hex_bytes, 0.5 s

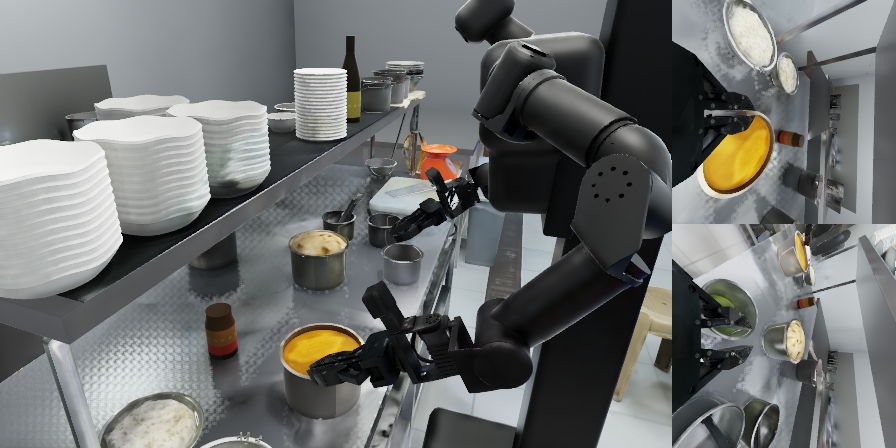R 182 584 1248, -85 47 -26, -29 2 96, 31. L -35 578 645, -83 49 28, 32 -1 95, 8. Camera 701, 0 40 92, 100 0 0

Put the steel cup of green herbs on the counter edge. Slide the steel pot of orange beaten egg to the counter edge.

825A606F4583609B1EB08805804802800800800FFF
